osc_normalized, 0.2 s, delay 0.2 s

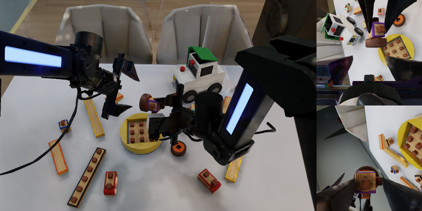R 430 -18 189, 73 62 -30, -48 14 -87, 42. L 464 47 218, 33 -57 -75, -73 35 -58, 71. Camera 5 27 702, 64 -7 -76, -11 -99 0

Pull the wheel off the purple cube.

[-0.129, -0.008, 0.009, 0.076, 0.122, 0.122, 1.00, -0.045, 0.023, 0.013, 0.018, -0.148, -0.166, -0.71]
